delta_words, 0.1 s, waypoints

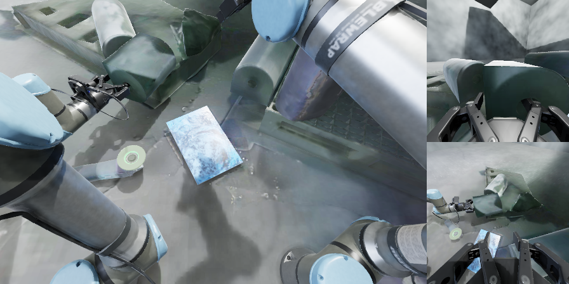R 43 255 510, -50 75 43, 66 0 75, 58. L -345 536 586, 41 10 90, 91 -1 -42, 87. Camera 745, 2 87 49, 100 -2 0

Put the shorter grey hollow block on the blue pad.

R near 1 tipaway 0 L left 3 cw 1 close 1
